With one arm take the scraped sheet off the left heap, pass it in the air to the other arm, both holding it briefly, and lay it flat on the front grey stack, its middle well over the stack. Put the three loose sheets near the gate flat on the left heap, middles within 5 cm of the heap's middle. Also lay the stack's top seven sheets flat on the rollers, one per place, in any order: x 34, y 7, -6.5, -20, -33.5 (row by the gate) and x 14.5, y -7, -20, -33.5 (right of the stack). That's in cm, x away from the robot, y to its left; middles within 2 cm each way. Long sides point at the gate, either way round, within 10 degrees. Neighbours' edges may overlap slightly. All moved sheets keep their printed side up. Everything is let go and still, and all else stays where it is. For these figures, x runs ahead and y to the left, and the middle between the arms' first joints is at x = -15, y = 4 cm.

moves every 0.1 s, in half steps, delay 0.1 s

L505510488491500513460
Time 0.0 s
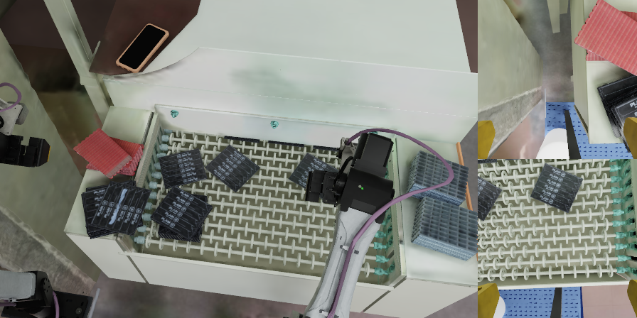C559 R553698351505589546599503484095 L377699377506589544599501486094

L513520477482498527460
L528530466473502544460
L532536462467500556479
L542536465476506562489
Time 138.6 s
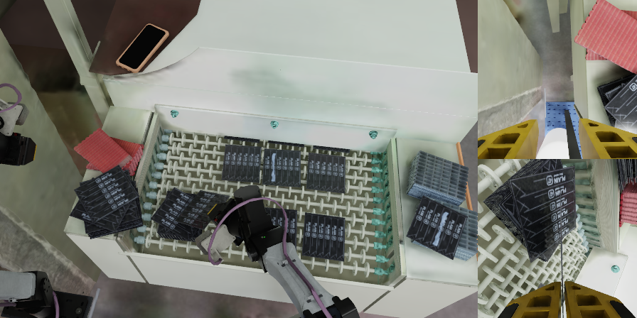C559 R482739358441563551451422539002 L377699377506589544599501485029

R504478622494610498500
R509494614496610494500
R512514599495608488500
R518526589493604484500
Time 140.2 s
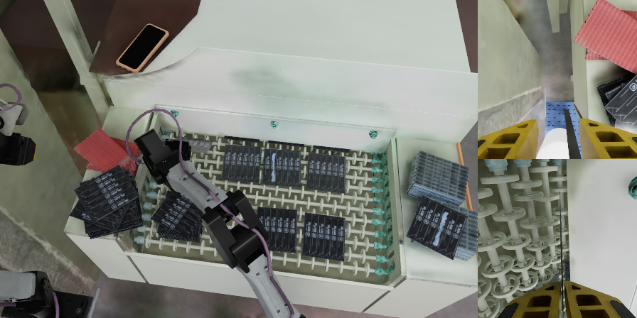C559 R461749411515566574512425565003 L377699377506589544599501485029

R511546483496506492500
R508560473494506492500
R508572467492506493514
R506572464490504493505
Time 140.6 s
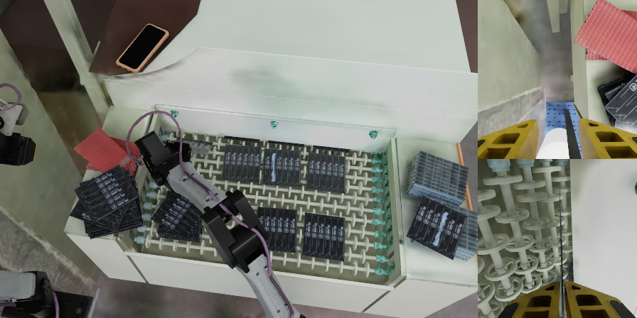C559 R461752410515566573513425565005 L377699377506589544599501485029

R506566470491504491500
R508562473491504491500
R513556477491504489500
R516556475489504487500
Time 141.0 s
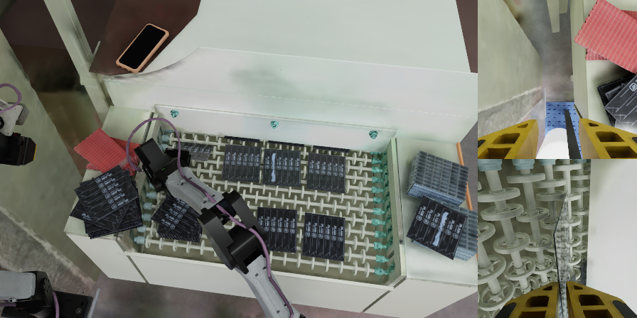C559 R461756407515568572513427567005 L377699377506589544599501485029

R522546469487506485523
R527538458487506483523
R518518441483498479512
R507496425481488477500
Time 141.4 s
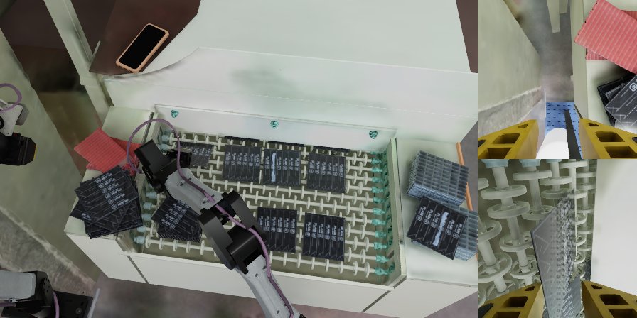C559 R461758406516569570512428568027 L377699377506589544599501485029

R484450441483462483500
R467408460486440493500
R471394458490422499500
R476400443492410501500
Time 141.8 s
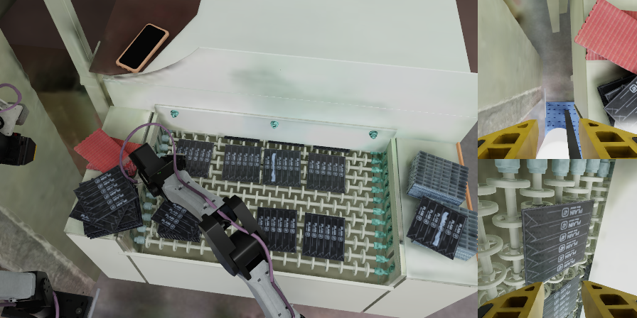C559 R457752399507574567497433574027 L377699377506589544599501485029

R497436414490406495540
R512472403489406489540
R523508390485406485537
R527524382483404483518
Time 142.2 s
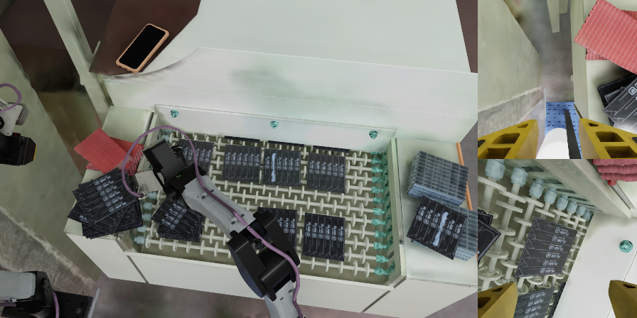C559 R457739387477576561467435569071 L377699377506589544599501485029

R521524386489406487509
R517520391494406492500
R520542407497424492500
R525564420501440492500
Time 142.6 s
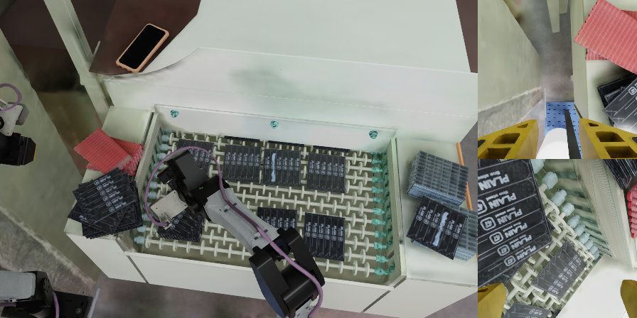C559 R460740372457580542438440551084 L377699377506589544599501485029

R538590431493468486500
R548596439485490483500
R538562464487500487500
R527534478494500492500
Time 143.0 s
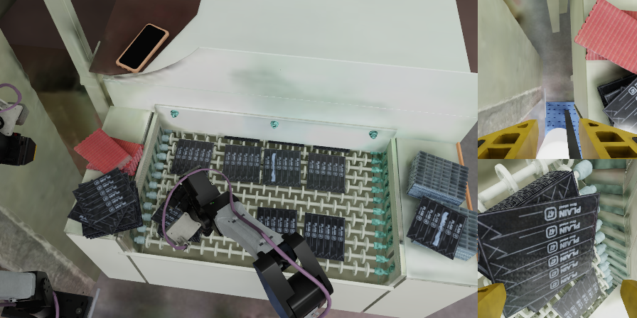C559 R465752362455584531427446542084 L377699377506589544599501485029

R517516491
R517516489498500494500
R517516485496500494500
R519518483494500494500
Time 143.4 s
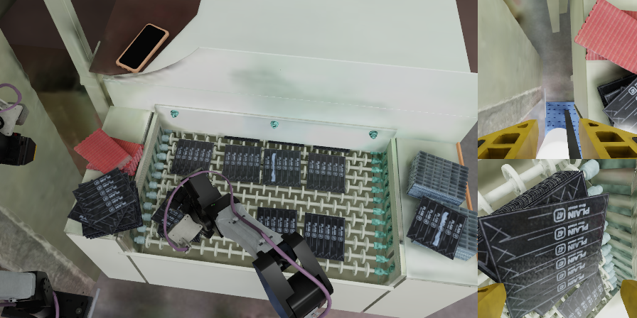C559 R465753362455584532428445542084 L377699377506589544599501485029

R517516487496500494500
R513508491
R508504494
R506504494
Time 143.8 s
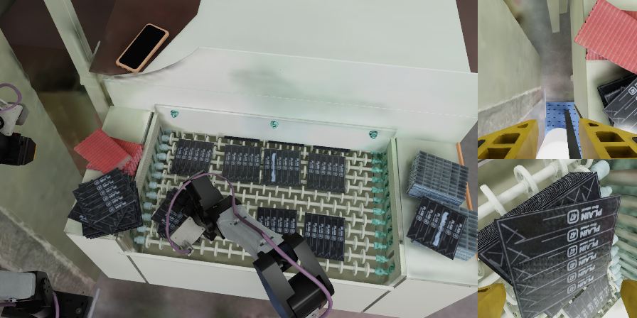C559 R467754361457585531427447543084 L377699377506589544599501485029

R504504496
R504504496
R502502498
hold
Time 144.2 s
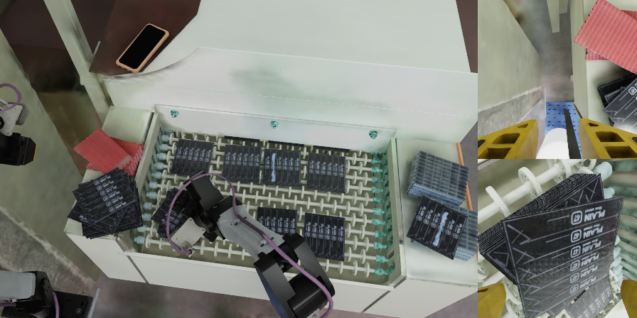C559 R467755360457585530426448543084 L377699377506589544599501485029

hold
hold
R506524506497500492500
R511546509495500484500
R515568513493502478500
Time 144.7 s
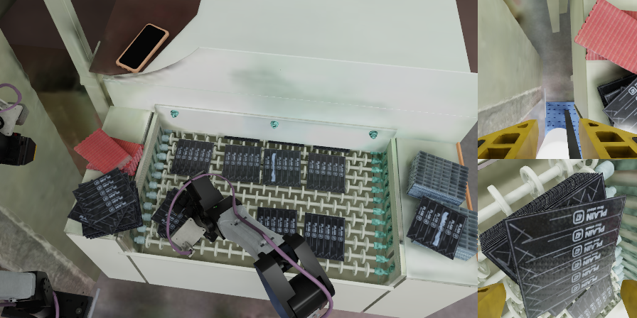C559 R468756360459586530425449543084 L377699377506589544599501485029

R517584515488502475500
R507570514491500481500
R497546512493500488500
R495520510500498498500
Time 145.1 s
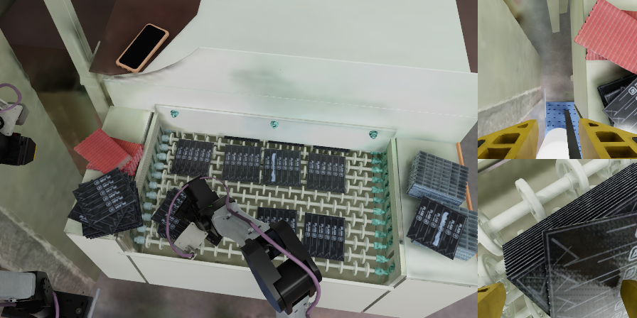C559 R470766361468591525421459546084 L377699377506589544599501485029

R498518502500496500500
R519516489498494500500
R538516474498494498500
R558516460496496496500
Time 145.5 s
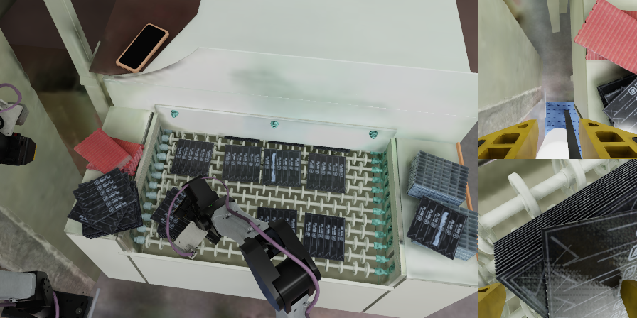C559 R471766361467590527421458544084 L377699377506589544599501485029

R567514454494496496500
R563516454490498495500
R557516456488502495500
R532506472490502499500
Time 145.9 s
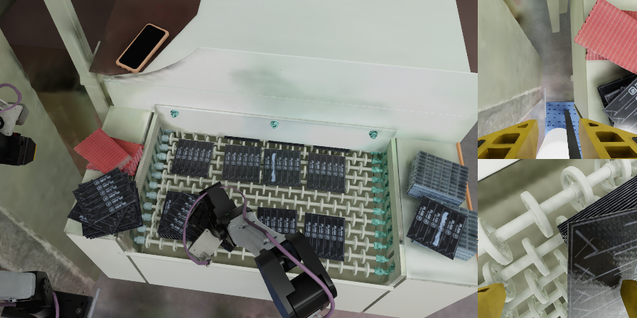C559 R480766356467591527421458544085 L377699377506589544599501485029

R511498485494502504500
R477480510505500518500
R448462529514500531500
R444464534516500531475
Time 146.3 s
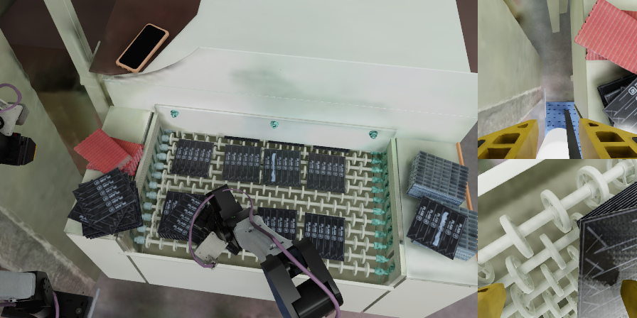C559 R483765355466590527422457545085 L377699377506589544599501485029

R448472529514500529475
R469490512505500516466
R486502497498498506478
R495496490501498512460
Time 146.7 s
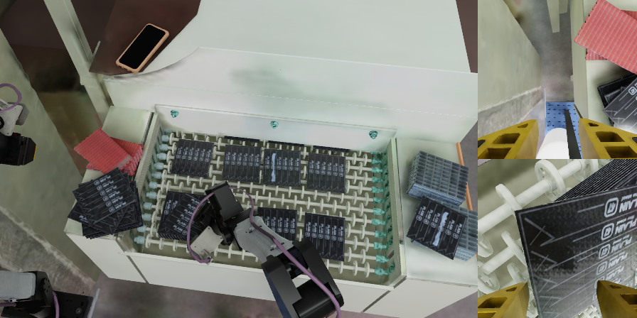C559 R478762359459585533426447543044 L377699377506589544599501485029

R499488486507498522461
R501466488514498533476
R505456488516498537487
R511456485512498535491
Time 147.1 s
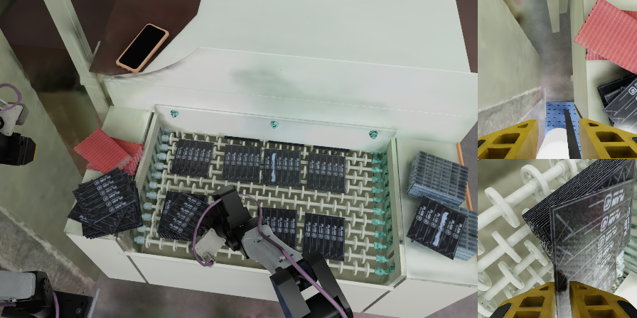C559 R479757357449577539433436538009 L377699377506589544599501485029

R511444487512498535493
R512426493510496529494
R514412495508496524495
R506438496503496516500
